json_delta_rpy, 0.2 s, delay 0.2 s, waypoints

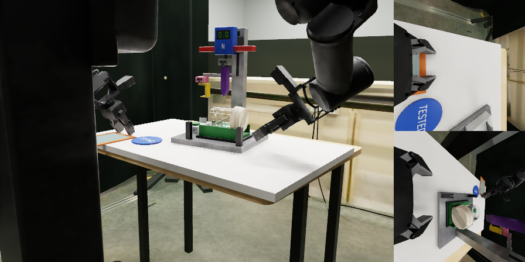R 278 -217 60, -14 78 -61, 98 18 0, 99. L 195 301 13, 51 -1 -86, -1 -100 0, 59. Camera -553 -718 276, 73 65 -21, 67 -75 0

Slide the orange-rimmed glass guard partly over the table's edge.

{"right": {"position": {"x": 0.4, "y": -0.1, "z": 0.5}, "rotation": {"roll": 0.1, "pitch": -0.1, "yaw": 0.0}}, "left": {"position": {"x": -2.7, "y": -2.7, "z": 8.3}, "rotation": {"roll": 0.0, "pitch": 0.4, "yaw": -0.4}}}
